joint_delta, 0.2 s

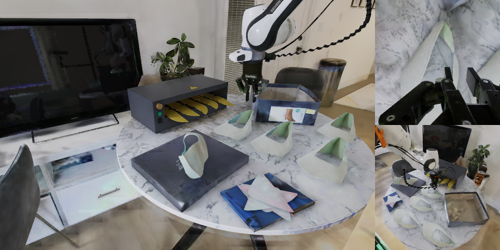R joints -13 29 5 -111 -12 140 -102, 612 -108 150, -2 -11 -99, -98 -21 4, 26. Camera 144 627 445, 69 -56 -45, -64 -77 -2

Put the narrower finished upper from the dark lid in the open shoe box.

R528456497454532512649501
